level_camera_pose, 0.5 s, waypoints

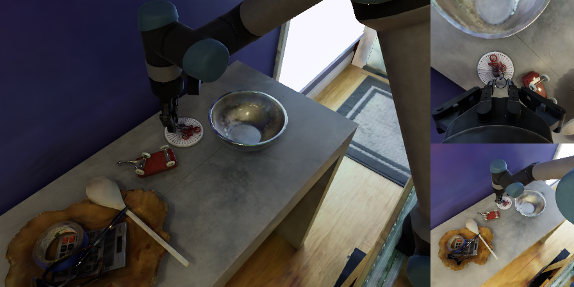R -108 605 601, 1 100 0, -6 0 -100, 28. Camera 662, 0 75 66, 100 0 0
R473651400501600500494500400028

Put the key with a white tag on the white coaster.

R473656400501600500494500400000
